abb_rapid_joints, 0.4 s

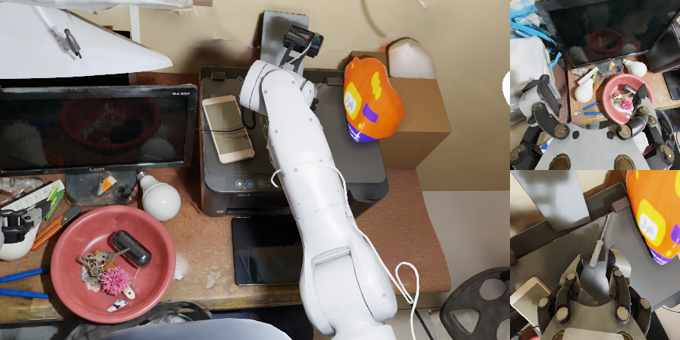R joints -6 -87 51 -32 -70 43 69, 711 -259 237, 53 -37 -76, -47 -88 11, 40. L joints 69 -54 -86 -135 56 21 -80, 461 244 305, 82 -12 -56, -15 -99 -1, 121. Camera 144 5 1037, 44 -18 -88, -8 -98 16
T_ROB_R: MoveAbsJ [-6.1,-86.5,50.7,-32.5,-69.7,43.0,68.9], vmax, fine, tool0;
T_ROB_R: g_MoveTo 39.8;
T_ROB_L: MoveAbsJ [69.1,-54.0,-86.1,-135.0,56.5,21.3,-79.8], vmax, fine, tool0;
T_ROB_L: g_MoveTo 120.6;

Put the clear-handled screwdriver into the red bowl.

T_ROB_R: MoveAbsJ [-6.5,-87.1,51.7,-30.3,-68.9,42.6,66.2], vmax, fine, tool0;
T_ROB_R: g_MoveTo 39.6;
